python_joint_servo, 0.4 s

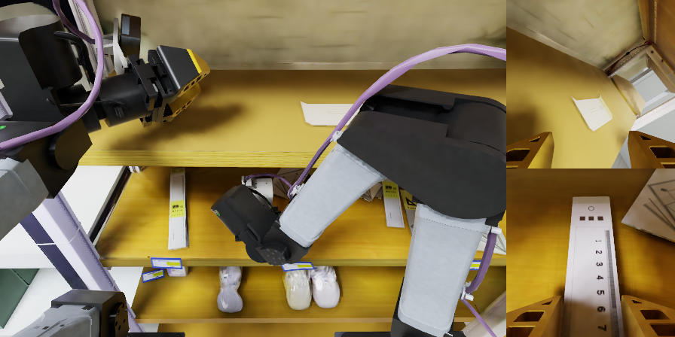R joints 58 102 32 20 42 38, 277 6 19, 83 7 -56, 7 -100 -2, 35. L joints -3 43 43 -1 50 -50, 247 89 350, 60 -80 -1, -50 -39 77, 45. Camera -155 6 526, 76 1 -65, 0 -100 -1
right.servo_j([1.007, 1.773, 0.567, 0.357, 0.727, 0.665])
right.gripper.move(0.035)
left.servo_j([-0.055, 0.757, 0.748, -0.011, 0.869, -0.873])
left.gripper.move(0.045)

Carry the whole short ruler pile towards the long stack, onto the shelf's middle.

right.servo_j([1.007, 1.770, 0.553, 0.339, 0.741, 0.662])
right.gripper.move(0.022)
